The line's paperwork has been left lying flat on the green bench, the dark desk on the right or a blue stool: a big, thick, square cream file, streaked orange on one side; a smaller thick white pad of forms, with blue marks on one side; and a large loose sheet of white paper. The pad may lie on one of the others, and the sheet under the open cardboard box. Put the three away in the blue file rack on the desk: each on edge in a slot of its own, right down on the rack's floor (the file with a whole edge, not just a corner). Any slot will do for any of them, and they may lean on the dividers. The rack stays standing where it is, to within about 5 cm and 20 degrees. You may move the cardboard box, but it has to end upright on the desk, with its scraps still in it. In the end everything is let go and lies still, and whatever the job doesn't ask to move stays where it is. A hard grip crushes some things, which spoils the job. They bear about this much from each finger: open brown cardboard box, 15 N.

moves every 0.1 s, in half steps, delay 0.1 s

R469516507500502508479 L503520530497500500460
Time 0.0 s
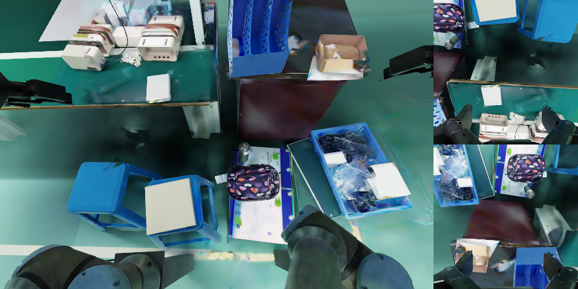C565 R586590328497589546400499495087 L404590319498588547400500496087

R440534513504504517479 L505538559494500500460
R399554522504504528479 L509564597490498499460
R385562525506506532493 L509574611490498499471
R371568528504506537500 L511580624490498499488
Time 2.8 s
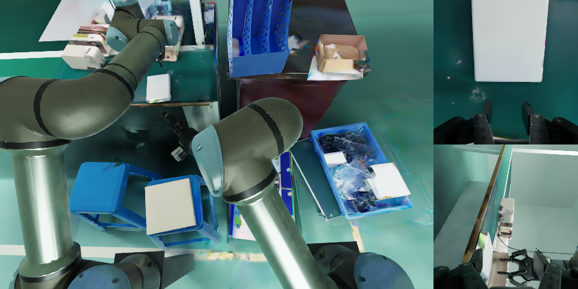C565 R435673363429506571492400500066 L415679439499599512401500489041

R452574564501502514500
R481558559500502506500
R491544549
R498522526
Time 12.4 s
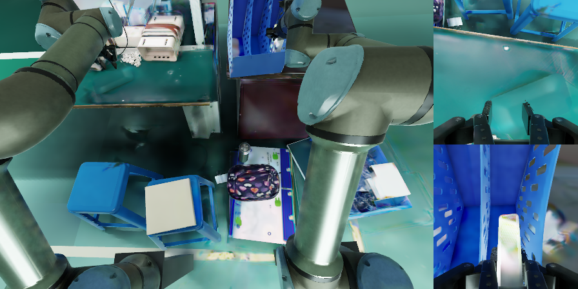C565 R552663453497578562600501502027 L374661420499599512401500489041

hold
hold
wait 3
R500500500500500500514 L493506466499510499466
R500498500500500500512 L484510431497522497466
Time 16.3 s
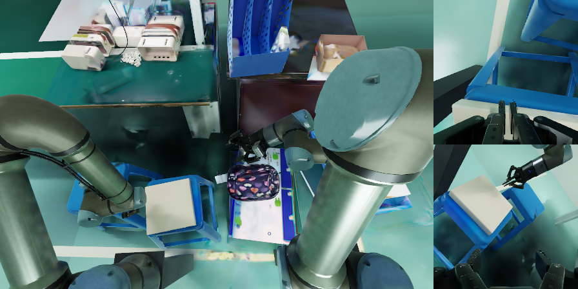C565 R497705333421561490445437554071 L385760287520596479482525595007

R477608457529444543500
R480608457526444546500
R483610460522446550500
R481610458518446552500
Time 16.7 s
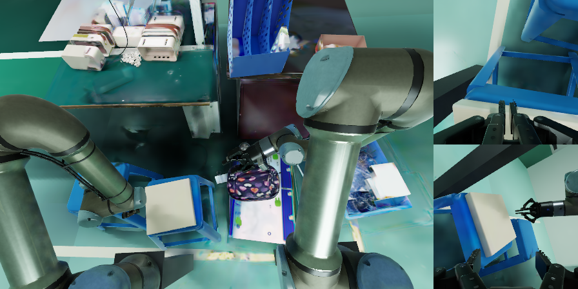C565 R493725325414541469451415521071 L385760286520596479482525595007

R483612460512446552500
R484612458509444552500
R474618457502448551500
R461622456499450548500
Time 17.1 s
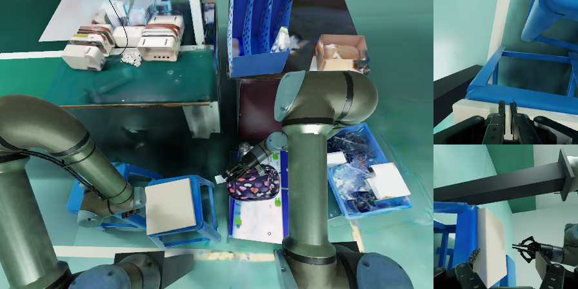C565 R489746317421516441479402502071 L385759286520596479482525595007

R446610464497464536500
R441592473497476524500
R446562485499490510500
R453546492
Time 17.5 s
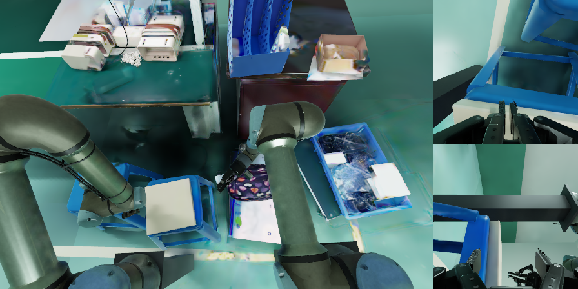C565 R480765311434500425500400501071 L385759286520596479482525595007

R473522497
R489510501
hold
hold
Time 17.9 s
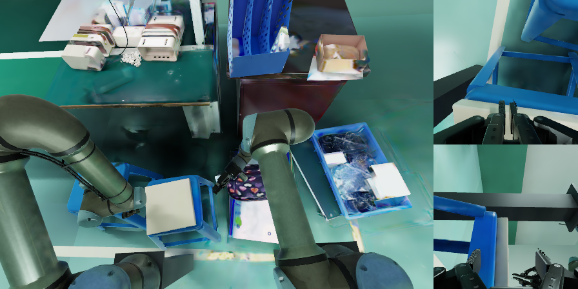C565 R475769310434499424500400500071 L385759286520596479482525595007

R481502494 L501528501
R464506486 L502556504
R442508474 L503572503
R435510470 L503566503
R442508469 L511542502
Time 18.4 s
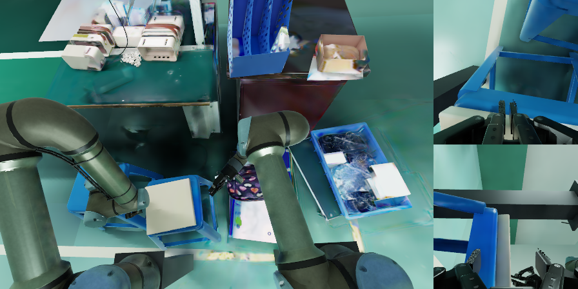C565 R469770307434499425500400500071 L385768287520596479482525595007

R456506471 L519524503
R472502477 L524504503
R479500481 L523498502
R490498491 L523492502
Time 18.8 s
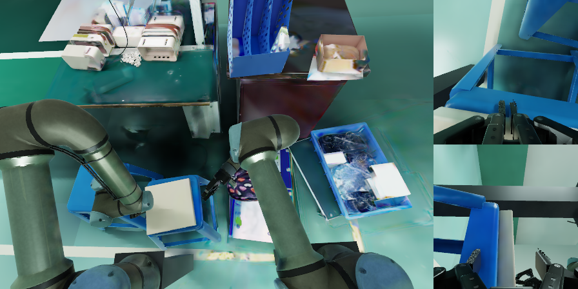C565 R461771301434499425500400500071 L388772288520596479482525595007

R494498497 L526490505
R497498503 L537488507
R499498504 L547490511
R499498504 L553490513
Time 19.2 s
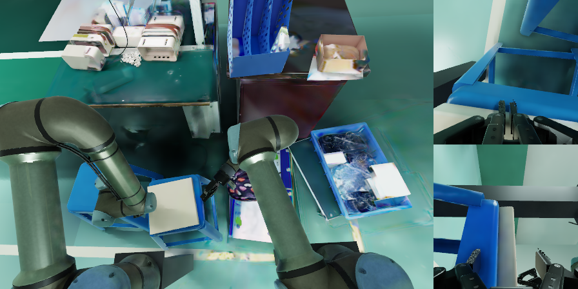C565 R460771300434499425500400501071 L394771288520596479482525595007

R499498504 L553492513
R499498504 L554490509
R499498504 L553490510
R497498503 L544492508
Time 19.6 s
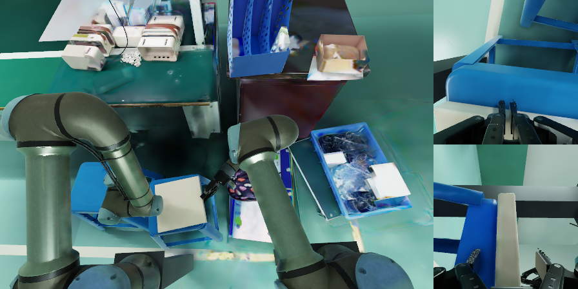C565 R460771300434499425500400501071 L403769290520596479482525595007

R497498503 L536496508
L520498505
L509500502
hold
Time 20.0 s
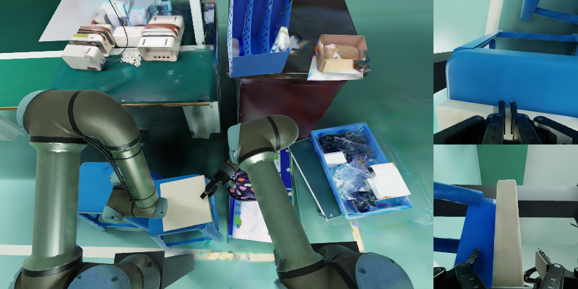C565 R460771300434499425500400501071 L408768292520596479482525595007

hold
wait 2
R499498501499500501460 L491496498
R499498501499500501460 L484492496
R500498500500500500460 L474456495
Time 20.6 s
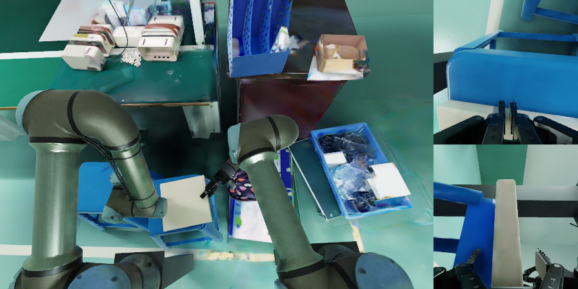C565 R460770301434499425501400501063 L408768291520596479482525595007

R501502496500500500460 L471424496
R500500497500500500460 L459398498
R500498500500500500469 L449398499
R504474498500500500469 L435398500
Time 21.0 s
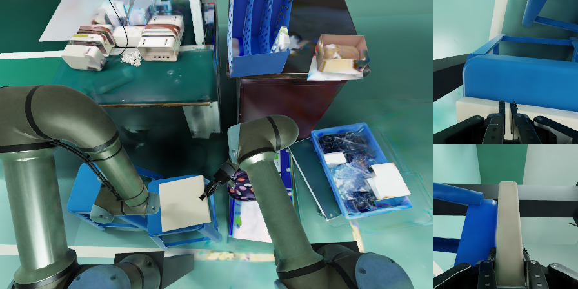C565 R460770301434499425501400501031 L402754290520596479482525595007

R508450500500500500469 L429400500
R514418505500502497490 L425400499
R517404508501504496490 L424398501
R523390519502514486490 L438418503
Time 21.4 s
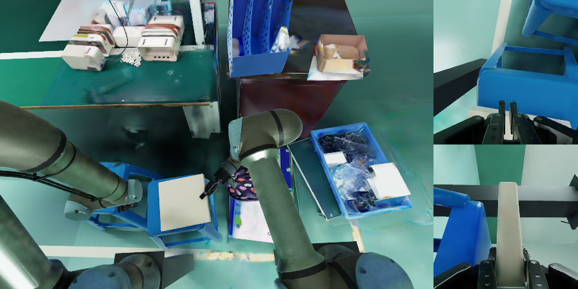C565 R462761301433499425500400501032 L389736290520595478482525595007

R527386527503522479490 L452436502
R533388541501536466490 L477470501
R536396547501542460490 L487486502
R538404551498548455490
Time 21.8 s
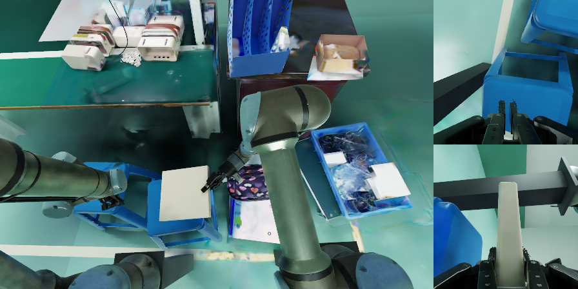C565 R467741306423512437484401501032 L381726290520596479482525595007

R535408551497548456490
R535410551491548457490
R538410551490548458490
R538412551484546458490
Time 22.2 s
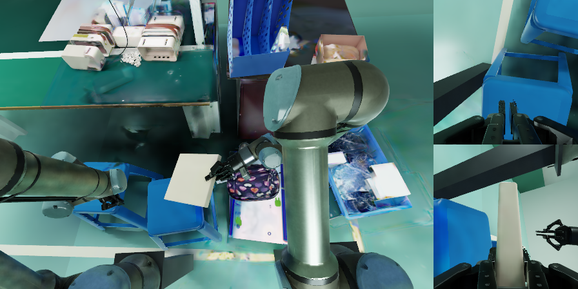C565 R473724315414534461459410513032 L381726290520596479482525595007

R539412549483546460490
R538412551478548461490
R540410551477548463490
R540408551476550467490
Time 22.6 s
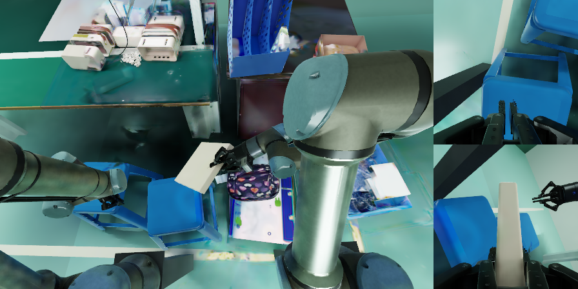C565 R480708323417552481445426539032 L381726290520596479482525595007

R542408552475550469490
R543408553473552473490
R544408556471552476490
R544406559471554481490
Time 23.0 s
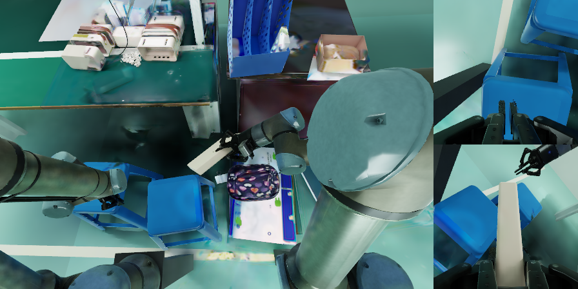C565 R488692332425566496449447568032 L381726290520596479482525595007

R544404562471554484490
R545404563471556487490
R547404562471556490490
R548404563471558493490
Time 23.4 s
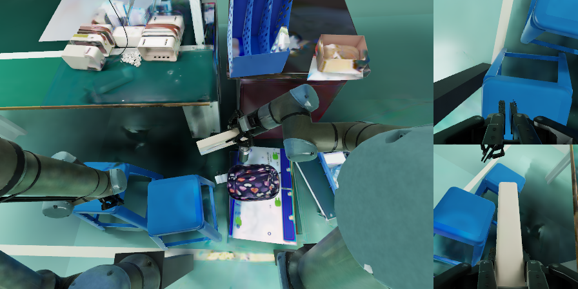C565 R496675343433574507473467590032 L381726290520596479482525595007

R548404566474558495490
R548402569477560498490
R548402569477560501490
R550402570480560504490
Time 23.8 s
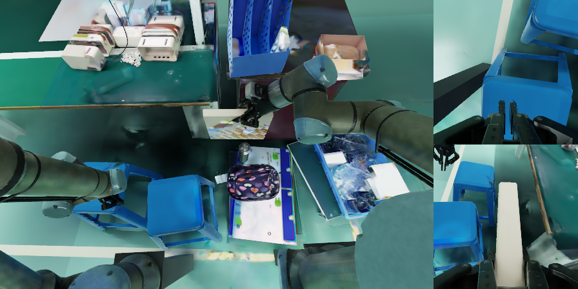C565 R505658354439578518508484598032 L381726290520596479482525595007

R551404571482562505490
R553404573487562505490
R553404573489564506490
R551404574492564506490
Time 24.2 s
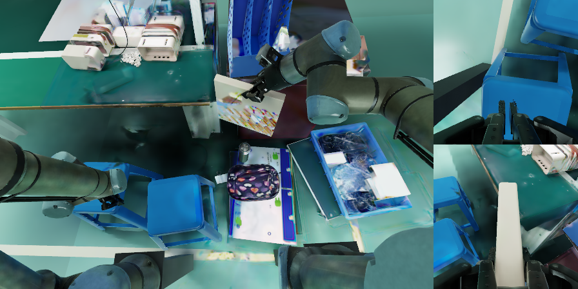C565 R514641367447579531546496589032 L381726290520596479482525595007

R553404575493564507490
R553406578496564504490
R554406577499564504490
R553406578501566501490
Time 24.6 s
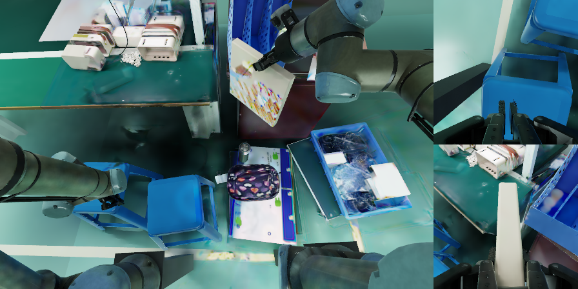C565 R523625380460579546578503563031 L381726290520596479482525595007

R554410577501566501490
R553410578500566500490
R553410575500564503490
R544426562501552501490
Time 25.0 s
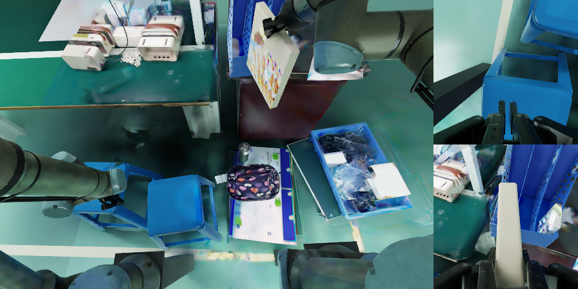C565 R533609394482579558597504525031 L381726290520596479482525595007

R535442548501540501490
R518470525500520500490
R508482512501510499490
R501496501
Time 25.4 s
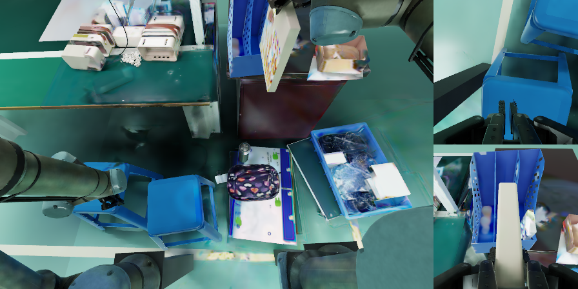C565 R538600402495579561600505503031 L381726290520596479482525595007

R501494501
R503494503
R501494501
R501496501
hold
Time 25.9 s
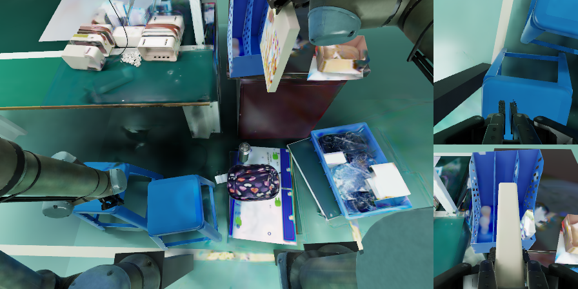C565 R538600402496579561600504502031 L381726290520596479482525595007

hold
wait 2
R498500528
R498502558
R496506596
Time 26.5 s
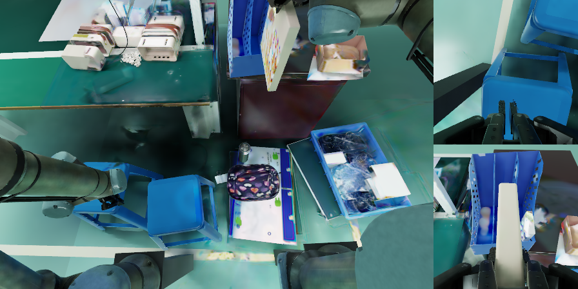C565 R539600404496579562600504502031 L381726290520596479482525595007

R496512611
R495512621
R497512619
R495512621
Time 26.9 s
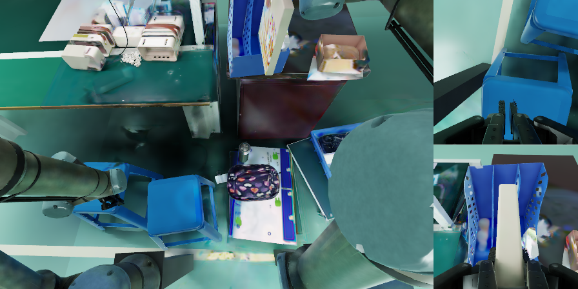C565 R538601425496579562600504502031 L381726290520596479482525595007

R495512621
R495514621
R495514621
R495526618
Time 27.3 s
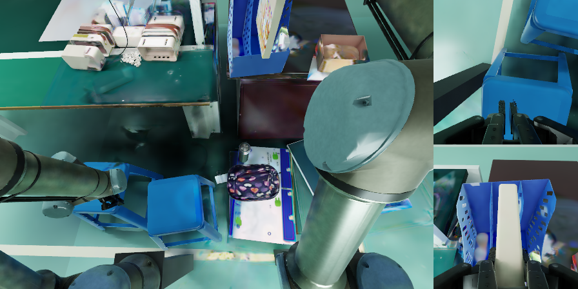C565 R537602447496579562600504502031 L381726290520596479482525595007

R494536614
R491564584
R490582558
R490600523
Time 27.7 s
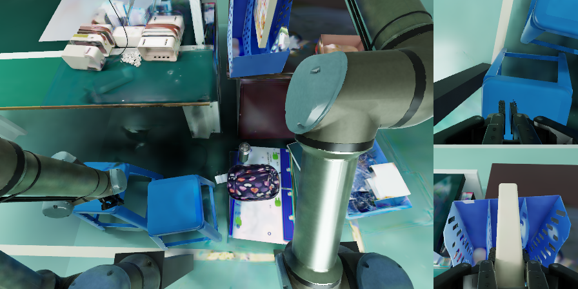C565 R536609465496578562600504502031 L381726290520596479482525595007

R492604512
R490606499
R492606500
R491586498
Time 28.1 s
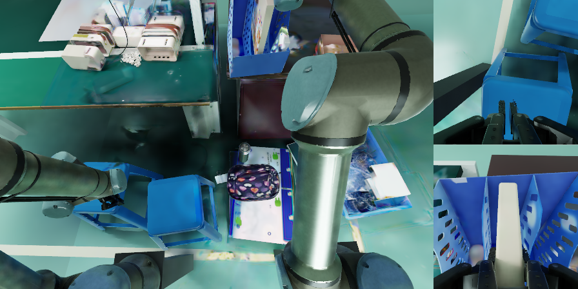C565 R535627468496578562600504502031 L381726290520596479482525595007

R494566500
R494542500
R497536500
R499520499
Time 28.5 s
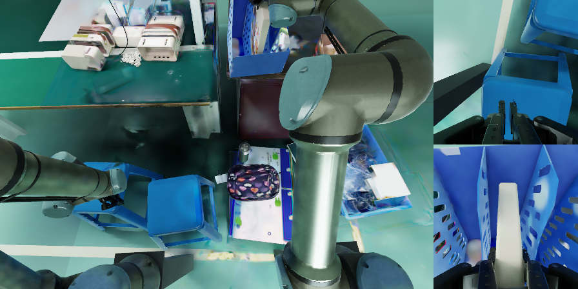C565 R534638467496579562600504502031 L381726290520596479482525595007

R499512499
R499506499
R499506499
R499504501
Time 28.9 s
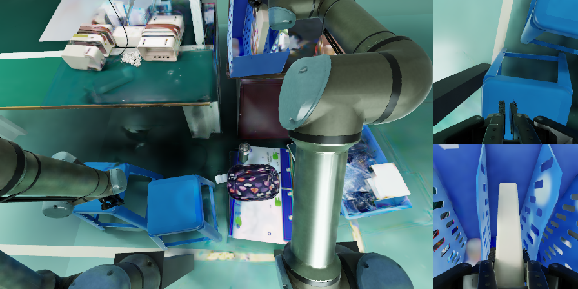C565 R534639467496579562600504502031 L381726290520596479482525595007

hold
hold
hold
hold
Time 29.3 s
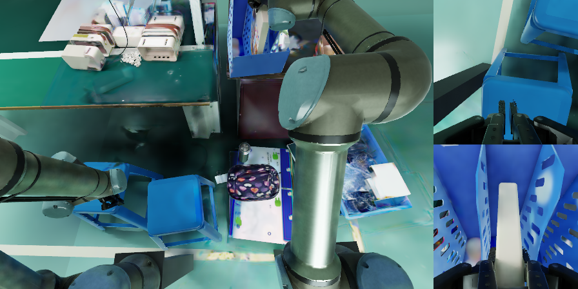C565 R534640467496579561600504502031 L381726290520596479482525595007

R500498500501500501515 L535494518507502498532
R500498497501500501515 L567488537515506498532
R500496497501500501515 L610478560525510496532
R501498496499498501510 L626476572531510496519
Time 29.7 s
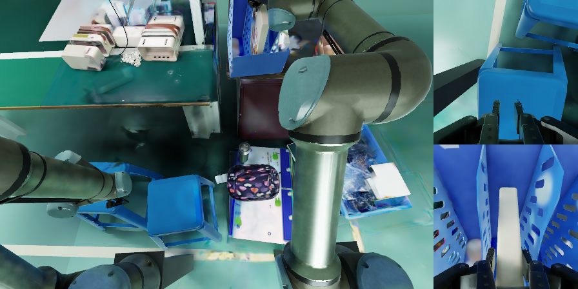C565 R534639467496578562600504502041 L389724294521597484484519597027

R502486483 L641474577535512494505
R503466467 L641474577535512494500
R506442446 L641474574534512496500
R510434436 L641474574532510494500
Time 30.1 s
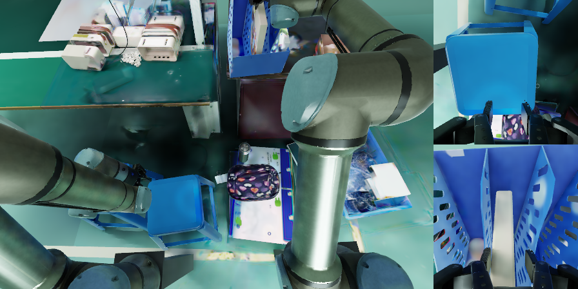C565 R534634464495578562600504503046 L414720309523597504492498600039

R534448412 L639476573532510494500
R556468397 L638476575532512494500
R584498393499502499524 L638476575534512496500
R596514401496502499524 L639474576534512496500
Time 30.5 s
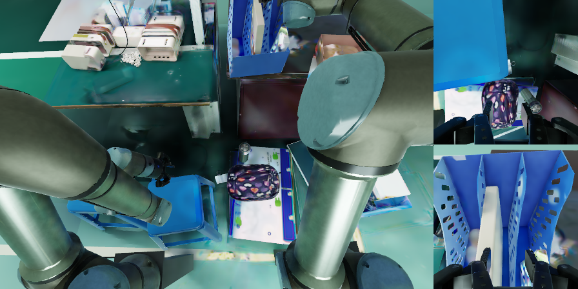C565 R541625448495578562600504502046 L439715323528593523498477597039

R610542419494504497524 L639474576534510496500
R616554433493504499512 L639474576534512496500
R618568448493506499500 L639476576534512496500
R620570452492506500500 L639476576534512496500
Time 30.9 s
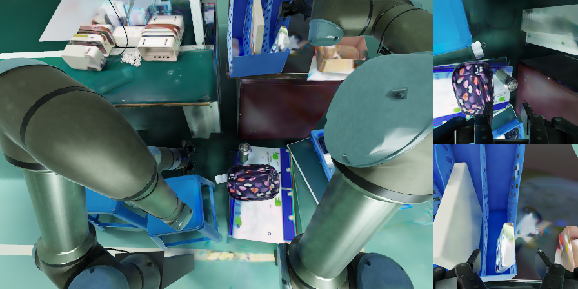C565 R561631434498580560600503500070 L465710337532586540504456590039

R620572455492508500500 L641474574535510494500
R621572454490508499500 L641474574535510494500
R620570455491506498500 L639474573532512494500
R620572455491506498500 L638474575532512494500
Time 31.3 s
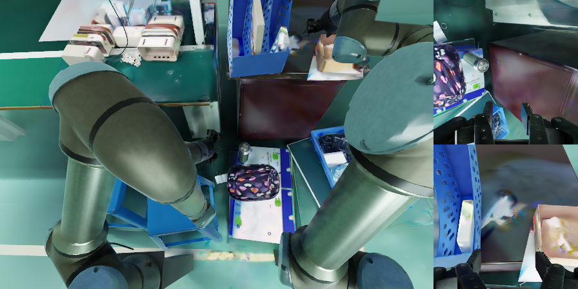C565 R584644426501583556600502494070 L491705351538574556508437577039

R620572455493506499500 L638472575534512496500
R618576454492506500500 L641474574534512496500
R613584462492506500500 L641474574534512496500
R608592474492506500500 L639474573534512496500
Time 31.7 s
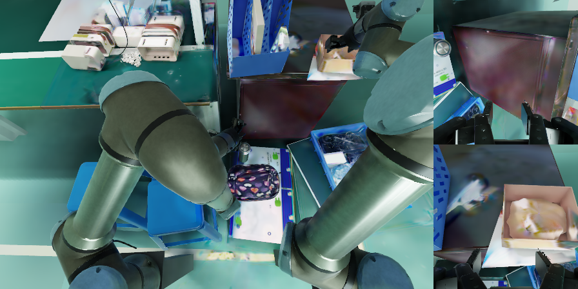C565 R606655418505585553600500490070 L517700365545559567511422561039

R587596493494504500500 L639474573535510494500
R568594505 L639474573534512496500
R542576514 L639476573534512496500
R530560514 L639474573534512496500
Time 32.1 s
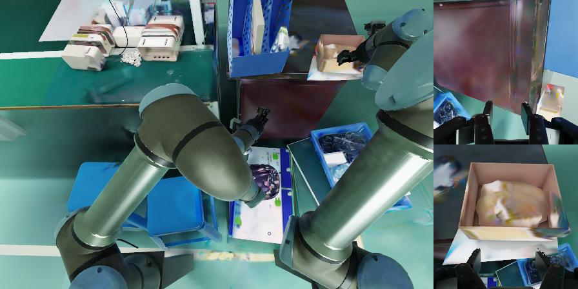C565 R622671418506586550599500488070 L542695379552542574512410542039

R512534508 L638476575532510494500
R504518501 L635478577531510496500
R497506497 L622488579525508496500
R497506497 L611494580518506498500
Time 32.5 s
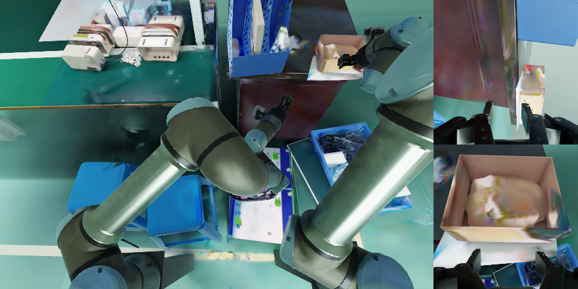C565 R624676419506586550599500488070 L568691394558524578511403522039

R497506497 L591502578511504499500
R497506497 L578506577507504501500
R499506499 L557510563
R500506497 L542510549
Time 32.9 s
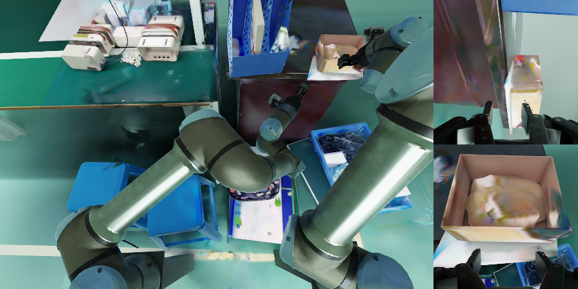C565 R624676419506586550599500488070 L584691408561518577511402514039

R500504497 L520508526
L508504510
hold
hold
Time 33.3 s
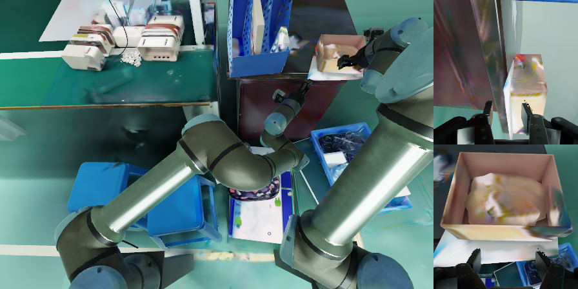C565 R624677419506587550599500488070 L588692413561518577511402514039

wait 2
R497510506 L506502514
R496520510 L514504526
R495534517 L522510544
R495538520 L524514551499502501500
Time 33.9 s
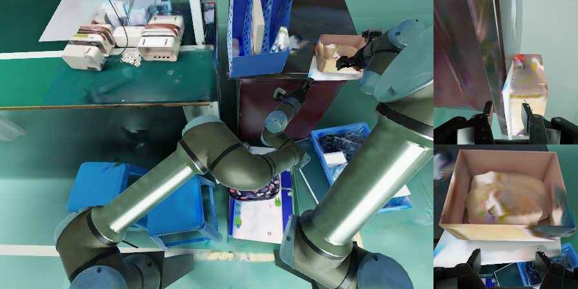C565 R624679420506587550599500488070 L590692416561518577511402514039

R495542523500502500500 L523512549
R495542523 L520508540
R498534523 L520506532
R501528523 L521504530499500501500
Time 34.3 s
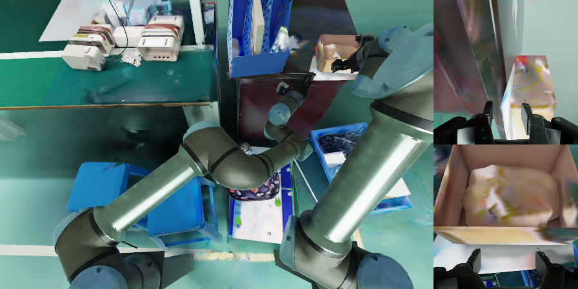C565 R623686424506587550599501488070 L594693424562518577512402514039

R502516518 L517506523499502501460
R502512515 L514504518499502501460
R502504507 L506504508500500500460
R502504504 L503504503500500500476
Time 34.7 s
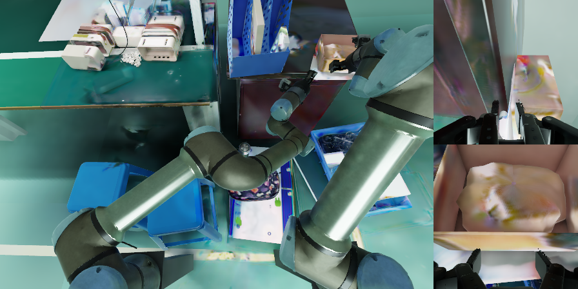C565 R623689427506586550599501488070 L597693428562519576512402514016

L500504500500500500490
L500504500500500500490
L500504500500500500490
L499504501
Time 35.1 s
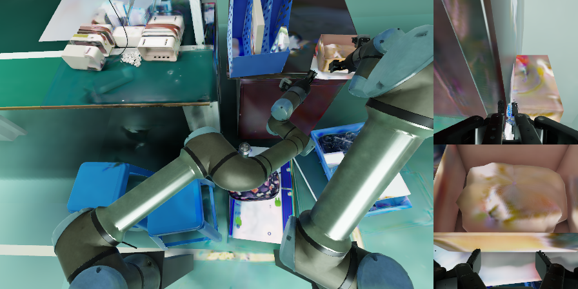C565 R623689427506586550599501488070 L598693428562519576512402514009

L500504500
hold
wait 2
R502496507 L494502489503500497490
R501492514 L489502479508500494490
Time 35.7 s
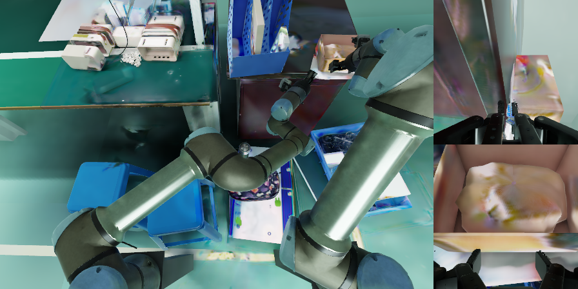C565 R623690427506586550599500487070 L597693428562518576512402514009

R501490517 L482500467514500488490
R501490514 L481498461518500486490
R502490513 L474498446514500488490
R502490513 L470498438510500492490
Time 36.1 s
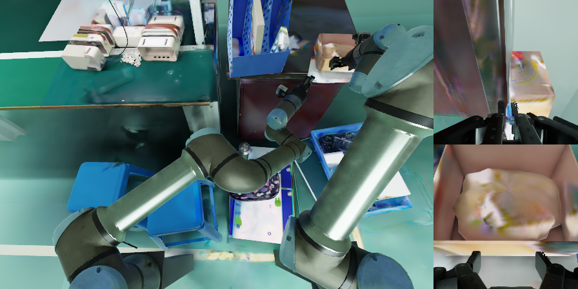C565 R623688430506586550599500487070 L594694422563508577505400506009

R502490513 L467492432504500496490
R502490513 L467488432504500496490
R501490511 L467486432504500496490
R502490510 L467486432505500494490
